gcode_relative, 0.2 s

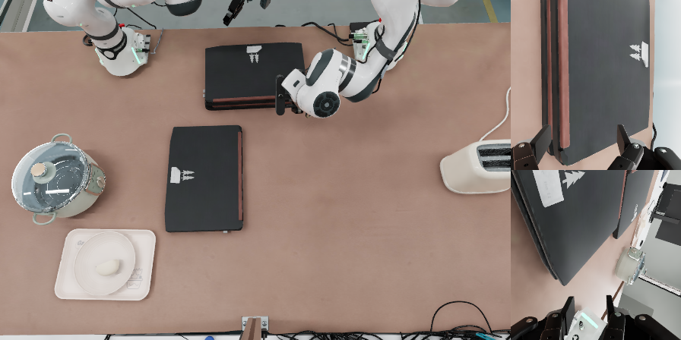R -85 -91 146, 71 -59 -39, 52 7 85, 40. L 204 150 109, -65 -16 -74, -75 -2 66, 77. Camera 854 30 1052, -34 -1 -94, 1 100 -2

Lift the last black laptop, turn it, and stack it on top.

T1 G91 G1 X0.4 Y-0.1 Z-0.3 A0.0 B0.0 C0.0 S40.0
T2 G91 G1 X0.5 Y-0.1 Z-0.3 A0.0 B0.0 C0.0 S76.6
